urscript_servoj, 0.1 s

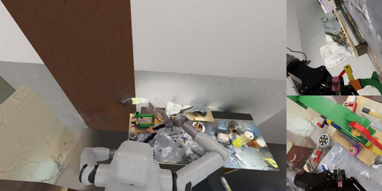R joints 95 60 -107 -100 103 48 18, 413 -116 160, 5 67 -74, 60 -61 -52, 7. L joints -34 29 90 -102 79 38 -1, 379 -130 140, 69 -72 3, 34 29 -90, 14. Camera -102 -39 1193, 65 4 -76, 8 -100 2
servoj([1.6534, 1.0534, -1.8669, -1.7366, 1.7998, 0.8451, 0.3197]) # right
rq_move(230) # right
servoj([-0.5960, 0.5006, 1.5791, -1.7876, 1.3816, 0.6635, -0.0185]) # left
rq_move(204) # left

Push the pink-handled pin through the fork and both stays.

servoj([1.6543, 1.0558, -1.8672, -1.7373, 1.7991, 0.8463, 0.3211]) # right
rq_move(181) # right
servoj([-0.5962, 0.5021, 1.5775, -1.7892, 1.3811, 0.6637, -0.0178]) # left
rq_move(250) # left
